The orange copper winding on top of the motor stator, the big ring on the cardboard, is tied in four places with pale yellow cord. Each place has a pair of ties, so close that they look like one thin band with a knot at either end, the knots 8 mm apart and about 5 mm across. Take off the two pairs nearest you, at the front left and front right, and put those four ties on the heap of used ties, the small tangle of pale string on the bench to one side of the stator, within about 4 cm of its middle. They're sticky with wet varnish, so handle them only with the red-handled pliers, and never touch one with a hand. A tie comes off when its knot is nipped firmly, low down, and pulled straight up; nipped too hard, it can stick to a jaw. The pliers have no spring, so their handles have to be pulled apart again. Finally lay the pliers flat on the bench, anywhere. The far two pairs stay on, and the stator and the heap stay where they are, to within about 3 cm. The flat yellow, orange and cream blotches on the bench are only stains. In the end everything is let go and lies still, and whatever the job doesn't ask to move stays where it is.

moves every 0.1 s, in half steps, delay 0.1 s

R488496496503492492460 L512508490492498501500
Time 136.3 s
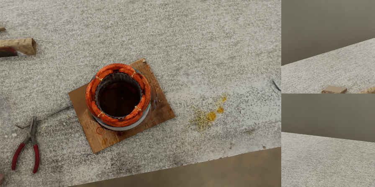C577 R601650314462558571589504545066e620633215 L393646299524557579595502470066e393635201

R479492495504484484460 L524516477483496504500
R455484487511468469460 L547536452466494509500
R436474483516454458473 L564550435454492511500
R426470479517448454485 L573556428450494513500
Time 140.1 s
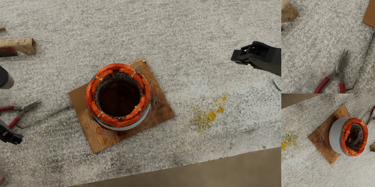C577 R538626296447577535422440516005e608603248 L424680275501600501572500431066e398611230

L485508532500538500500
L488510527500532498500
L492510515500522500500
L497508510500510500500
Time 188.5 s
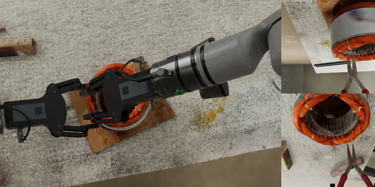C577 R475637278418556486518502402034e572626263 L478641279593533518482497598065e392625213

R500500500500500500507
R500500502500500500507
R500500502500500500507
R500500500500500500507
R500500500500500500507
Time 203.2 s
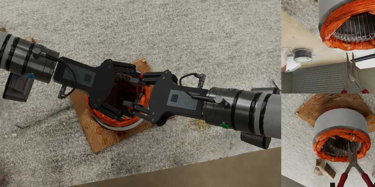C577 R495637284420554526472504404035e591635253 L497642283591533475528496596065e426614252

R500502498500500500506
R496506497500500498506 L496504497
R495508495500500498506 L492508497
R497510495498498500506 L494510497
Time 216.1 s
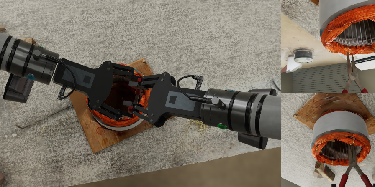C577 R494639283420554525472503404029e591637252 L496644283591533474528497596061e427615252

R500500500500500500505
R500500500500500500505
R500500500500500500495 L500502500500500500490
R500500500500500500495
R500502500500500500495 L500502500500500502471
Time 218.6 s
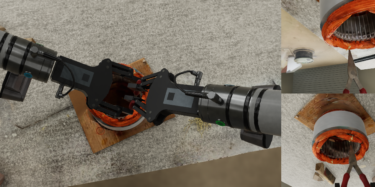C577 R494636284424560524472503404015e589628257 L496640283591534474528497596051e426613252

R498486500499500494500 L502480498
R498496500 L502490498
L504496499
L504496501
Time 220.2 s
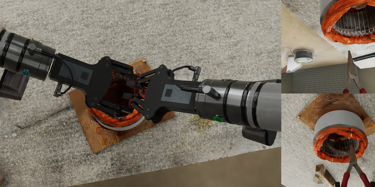C577 R494633284426563524472503404014e587623260 L496638283591534474528497596051e426612252

R500500498500500500507
R502502498500500498507
R502502498500500498507
R500502498500498500507
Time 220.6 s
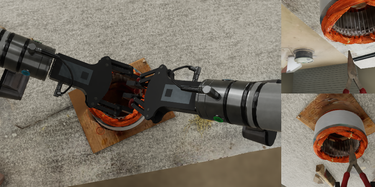C577 R494633284426563524472503404015e587622260 L496638283591534474528497596051e426612252

R500502498500498500506
R500502498500500500506
R500502498500500500506
R500502498500500500506
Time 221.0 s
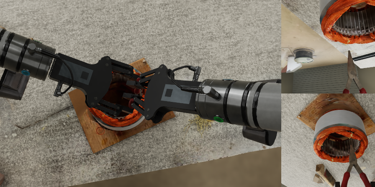C577 R494633284426563524472503404015e587622260 L496638283591534474528497596051e426611252

R500502498500500500506
R500502500498500500506
R502502498501500504527 L500498500500500500514
R502502498503500510526
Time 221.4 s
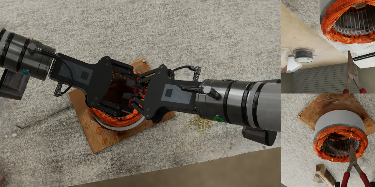C577 R494633284426562524472503404016e587623260 L496638283591534474528497596053e426611252

R502504498501500508523
R504508499500500502508 L500500500500500500490
R504508499500500498506 L500500500500500500489
R504508499500500498506 L500500500500500500489
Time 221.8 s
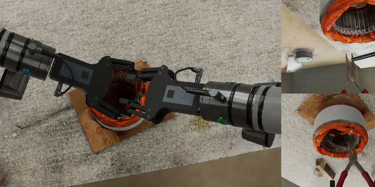C577 R493632284422558525472503404035e589626258 L497637283591534474528497596066e426611252

R504508499501500496506 L500500500500500500490
R504508499499500496506
R504508499498500498506
R504506499498500498506
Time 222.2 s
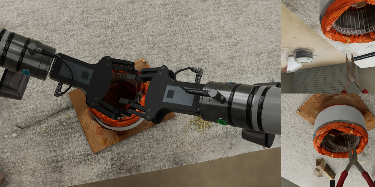C577 R493632284422558525472503404035e588626258 L497638283591534474528497596066e426611252

R504506499500500498506
R502506498500500498506
R502506498498500498506
R502506500498500498506
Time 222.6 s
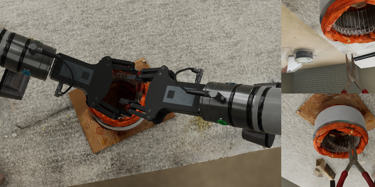C577 R493632284422558525472504404035e589627258 L497638283591534474528497596066e426611252

R502506500498500498506
R502504498500500498506
R502504498500500498506
R502504500500500498506
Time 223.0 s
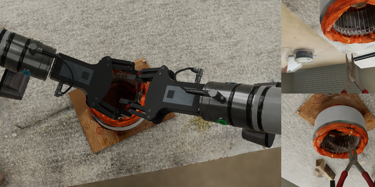C577 R493632284423558525472503404035e589627258 L497638283591534474528497596066e426612252

R504504501500500498506
R502504500500500498506
R504508501500500500506 L500502500
R504510501500498502506 L500506500502498502490
R504518501501498504506 L500514500501498506490e477508491
R502522500501498508506 L498518502503498507490
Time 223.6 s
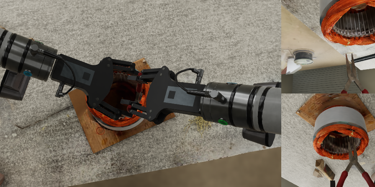C577 R494633284422557524473504404035e589628257 L497639283590535475528497596066e425612252

R504520501501500506506 L500516502
R502516500500502502506 L500512500
R504512501500500500506 L500506500
R504508501498500498506
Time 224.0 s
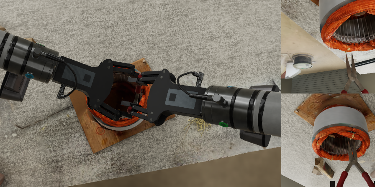C577 R494636284419554525473504404035e590634254 L497641283589538476527496596066e423613251

R504506501498502498506
R502506500498502498506
R502506500500500498506
R504506503500500498506
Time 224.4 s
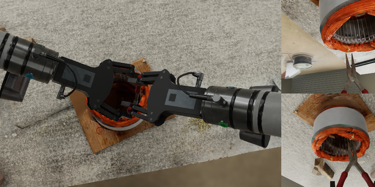C577 R494636283420554524473504404035e590634254 L496642283589538476527497596065e423613251

R504504503500500500506
R502504500498500500506
R502504500498502500506
R502504500498502498506
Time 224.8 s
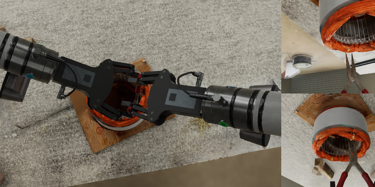C577 R494637284419554524473504404035e590634254 L497642283589538476527497596065e423613251

R502504500500500498506
R502504500500500498506
R502502500500500500506
R502502500500500500506
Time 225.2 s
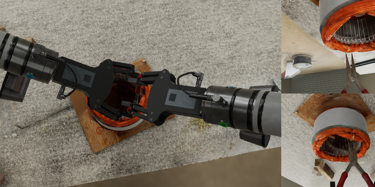C577 R494637284420554524473504404035e590634254 L497642283589538476527497596065e423613251

R502502500500500500506
R502502500500500498506
R502502500500500498506
R502506500500500500506 L500502500
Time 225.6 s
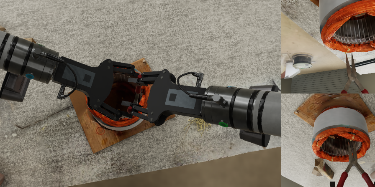C577 R494637284420554524473504404035e590634254 L497642283589538476527497596065e423613251

R502508500498500500506 L500506500
R502510500498502500506 L500506500
R502510500498502498506 L500506500
R502508500500500498506 L500506500
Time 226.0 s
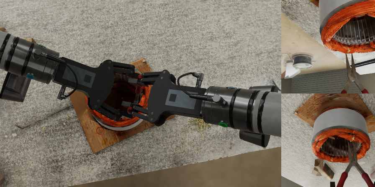C577 R494637284419554524473503404035e590635253 L497642283589538476527497596065e423614251

R502506502500500498506 L500504502
R502506502500500500506
R502504500500500500506
R502504500498500500506
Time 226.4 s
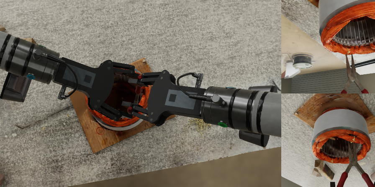C577 R494638284420554524473504404035e590635253 L497643283590538476527497596065e423614251

R502502500498500498506
R502502500500502498506
R502502500500502500506
R502502500500500500506
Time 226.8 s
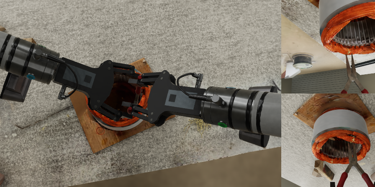C577 R494638284420554524473504404035e590635253 L497643283589538476527497596065e423614251

R502502502500500500506
R502502500500500500506
R502502500500500500506
R502502500498500500506
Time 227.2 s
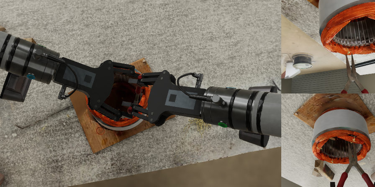C577 R494638284420554524473504404035e590635253 L497643283589538476527497596065e423614251

R502502500498500498506
R500502500500500498506
R500502500500500500506
R500502500500500500506
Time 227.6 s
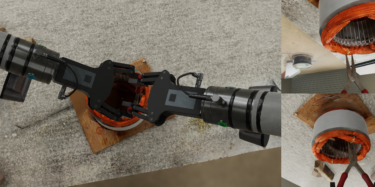C577 R494638284420554524473504404035e590635253 L497643283589538476527497596065e423614251

R502502500500500500506
R502502500500500500506
R500502500500500500507
R500502500500502498507
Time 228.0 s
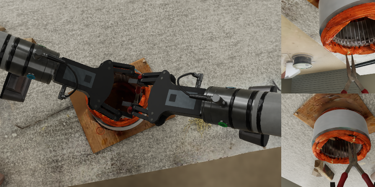C577 R494638284419554524473504404035e590636253 L497643283589538476527497596065e423614251

R502502500500502498506
R502500500500500500506
R502500500500500500507
R500500500498500500507
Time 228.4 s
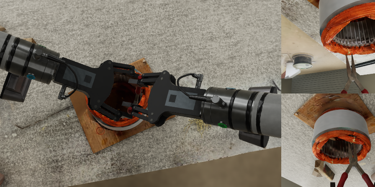C577 R494638284420554525473504404035e590636253 L497643283589538476527497596065e423614251

R500502500498500500507
R500500500500500500507
R500500500500500500507
R500500500500500500506
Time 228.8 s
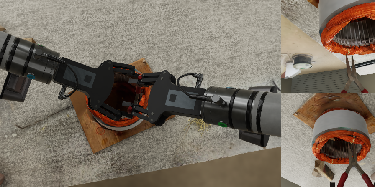C577 R494638284420554524473504404035e590636253 L497643283589538476527497596065e423614251

R500500500500500500496
L498500498
L498500498500500502492
R498498500500500500505 L498502500500500502494
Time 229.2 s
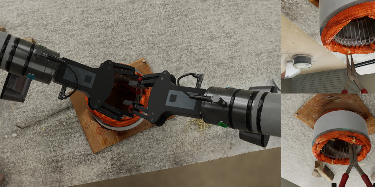C577 R494638284420554524473504404028e590636253 L497643283589538476527497596061e423614251

R498498500500500500506 L498502500500500500494
R498500500500500500505 L500504500500500500494
R500500500500500500505 L500504500500500502504
R500498500500500500505
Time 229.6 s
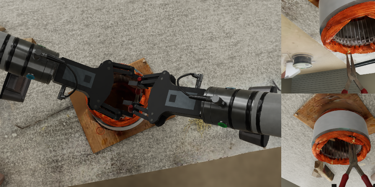C577 R494639284420555524473504404028e590636253 L497643283590538476527496596061e423614251

R500498500500500500505
R498498500500500500505
R498498500500500500505
R498498500500500500505
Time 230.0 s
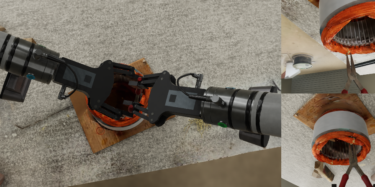C577 R494639284420555524473504404028e590636253 L497643283589538476527497596061e423614251

R498498500500500500505
R498498500500500500505
R498498500500500502505
R500502500500500502505 L500504500
R500506500500500500505 L500508500
R500504500500500500505 L500506500
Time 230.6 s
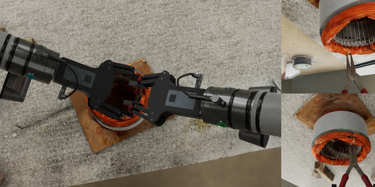C577 R494639284420555524473503404028e590636253 L497643283589538476527497596061e423614251

R498502500500500500505
R498500500500500500505
R500500500500500500505
R500500500500500500495 L500502500500500498490
R500500500500500500495
R500500500500500500495 L500502500500498500471
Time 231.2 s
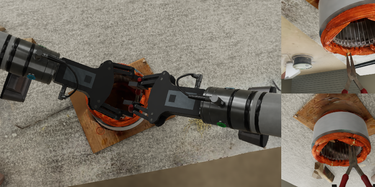C577 R494639284420555524473503404026e590636253 L497643283589538476527496596059e423614251

R500500500500500500495 L498502500500498502473
R498500500500500500495 L498504500500500500474
R498500500500500500495 L498504500500500500475
L498504500500500502475
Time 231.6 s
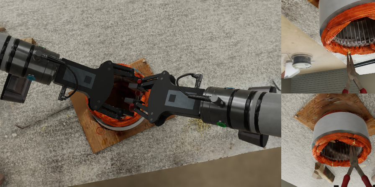C577 R494640284420555524473503404019e590636253 L497643283590537476527496596056e422614250

hold
L498504500
L498504500
L498504502
L498504502
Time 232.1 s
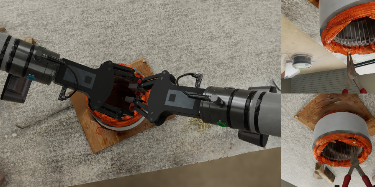C577 R494640284420555525473503404017e590636253 L497643283590538476527496596055e422614250

hold
hold
hold
R500496498 L500502500
R500494498 L500498500
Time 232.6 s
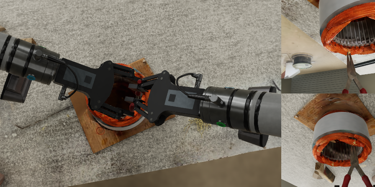C577 R494640284420555525473503404017e590636253 L497643283590538476527496596055e422614250

R500492500 L498496500
R500492500 L498494500
R500490502 L500490500
R501488504501500496500 L500486500
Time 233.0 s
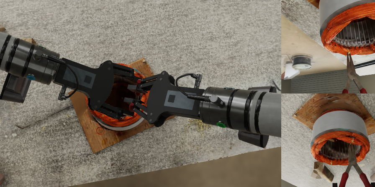C577 R494638283420555524473503404017e590634254 L497643283589538476527497596055e422614250

R501486504499500490500 L500480500
R501484504498502488500 L498474500
R502482502498500486500 L500466498
R502478502498500486500 L502458498
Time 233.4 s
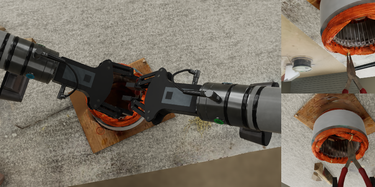C577 R493635284424560523473503404016e588628258 L496643283588541477526498596055e422613250

R502486502499500492500 L505460497501502492490
R503496505 L503482505
R507502505 L501488504
R505502505 L504488503
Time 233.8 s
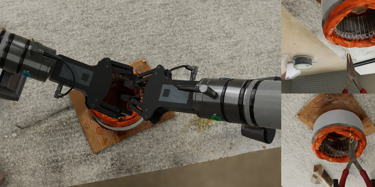C577 R493633283426564522474503403016e586622261 L496639283589539476527498596055e422611251

R505502505 L504488503
R503500505 L504488503
R504500503 L501492504
L502494502
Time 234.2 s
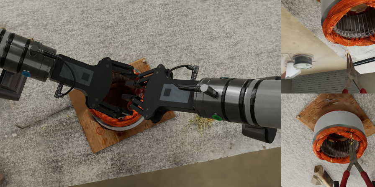C577 R493633284427564522474503404016e586622261 L496638283589538476527497596055e422611251

L502496500
hold
hold
hold
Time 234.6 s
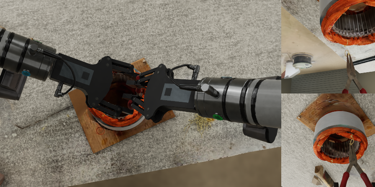C577 R494633284427564522474503404016e586622260 L496638283589538476527497596056e422611251

R516496498500498502510 L516494498502498502490
R533494497501496506510 L533492495501496506490
R570496492502494512507 L568494492504492511490
R599500488502490514505 L595496488504490513490
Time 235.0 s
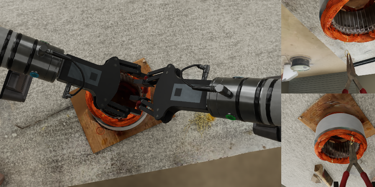C577 R499632283424561521476504403021e590625257 L502637283588542479524498597056e420611250

R613514486500490516505 L609510488506490515490
R615528486499490518505 L613524488506490517490
R611552486499492518505 L607546487508490517490
R603566487498492516500 L599562486508490515490
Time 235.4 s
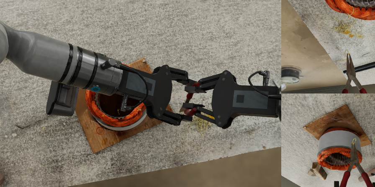C577 R521635280416551516485506401021e603636243 L523640280584552487516498599056e422611250

R576582489494496511500 L574578489504494511490
R553590494495498509500 L552586491503496508490
R529584496495500505500 L529580494
R514572498 L515566496e510546497
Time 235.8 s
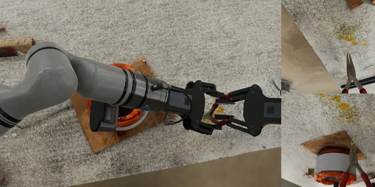C577 R535650278411544512490506401022e605647230 L537655279581559493511496599056e427614252

R506548501 L506544499
R504532503 L504528499
R502516502e505500491 L502514500
R502510502e507498493 L502506500
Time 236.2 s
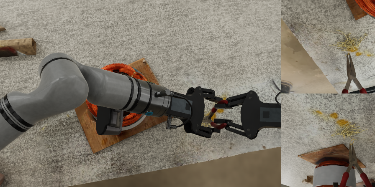C577 R536658278411544511490504401022e603651227 L538663278580559493511496599056e429619252

R502504502
R502504502
R502504502
R502504502
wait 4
R502500500502500512519 L500500498502500500514
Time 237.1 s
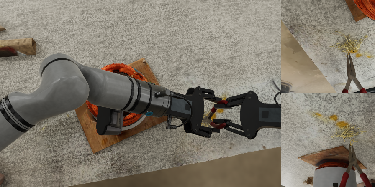C577 R536659278411544511489504401022e603651225 L538664278580559493511496599056e429620252

R504500501505500523519
R502500498499500518516 L500498498500500500496
R500498500499502506507 L498500498498500500489
R502498502500502500507 L498500500500500500490
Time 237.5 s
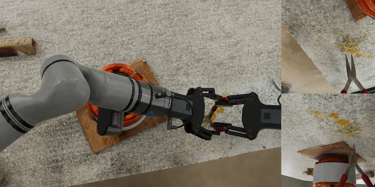C577 R536659278407535511489504401034e602654224 L538664278580559494511496599066e429620252

R502498502500500500507 L500500500500500500491
R502498502500500502507 L500500502500500500491
R502498502500500500507
R502498502500502500507
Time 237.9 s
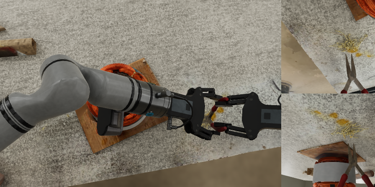C577 R537659278407534511489504401034e602654224 L538664278581559493511496599065e429620252

R500500502500502500507
R500500502502500500507
R502500502500500500507
R502500502500500500507
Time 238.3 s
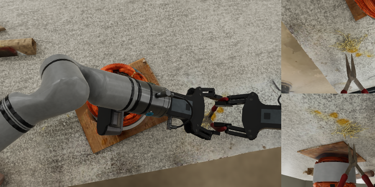C577 R536659278407534512489504401034e602654224 L538664278581559493511496599065e429620252

R502500500500500500507
R500500500500500500507
R498482502500500500507 L496482499
R496464501500500500507 L494464499
R482428501503500496507 L482428501500500498490
